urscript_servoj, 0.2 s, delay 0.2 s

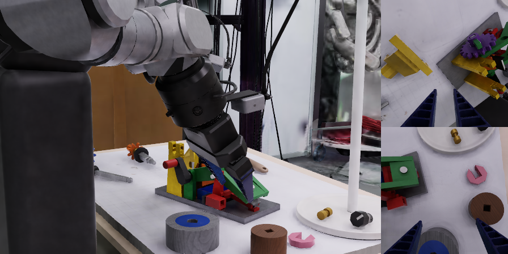R joints 20 -37 35 -132 6 57 -44, 222 -175 98, 55 13 -83, 5 -99 -12, 76. L joints -29 55 -31 -95 80 72 81, 331 191 147, 1 -45 -89, -28 -86 43, 25. Camera -261 -909 385, 47 86 -21, 88 -48 0
servoj([0.3452, -0.6485, 0.6193, -2.2962, 0.1028, 1.0002, -0.7709]) # right
rq_move(68) # right
servoj([-0.4977, 0.9586, -0.5418, -1.6526, 1.3954, 1.2580, 1.4072]) # left
rq_move(194) # left

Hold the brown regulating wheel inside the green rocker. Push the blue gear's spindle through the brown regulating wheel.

servoj([0.4746, -0.5950, 0.6140, -2.2672, 0.3134, 0.9012, -0.7092]) # right
servoj([-0.3815, 1.0461, -0.5045, -1.7788, 1.3749, 1.1791, 1.4818]) # left
rq_move(190) # left
